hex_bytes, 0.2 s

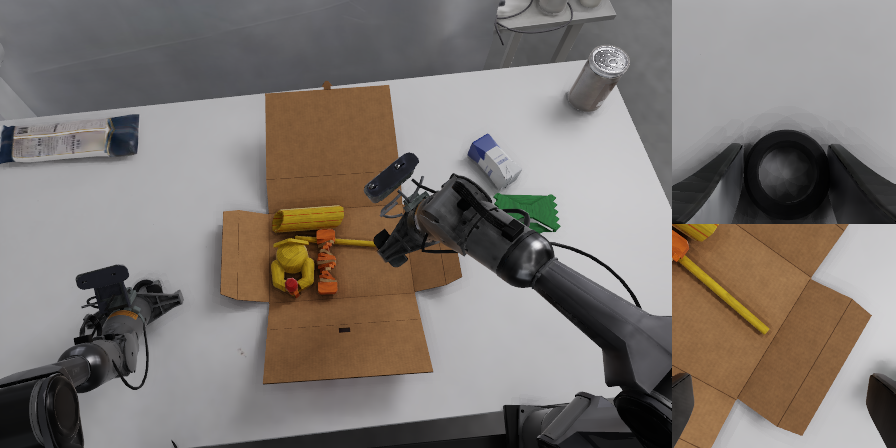R 104 701 333, -5 93 37, 80 -19 57, 96. L -371 862 282, -16 72 67, 97 -2 25, 43. Camera 875, -3 90 43, 100 3 0

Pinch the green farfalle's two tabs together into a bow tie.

79694880E8037BD6BD15F800800800800800800FFF
